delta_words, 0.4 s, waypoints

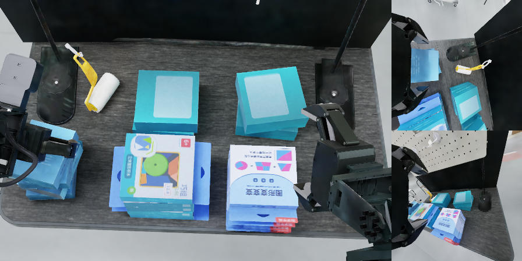R 147 630 273, -34 66 67, -3 71 -71, 106. L -264 787 352, 12 90 41, 96 1 -28, 106. Camera 907, 0 91 42, 100 0 0

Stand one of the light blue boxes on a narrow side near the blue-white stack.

R right 0 tipaway 0 open 1 L right 1 down 16 away 1 tipnear 1 close 34
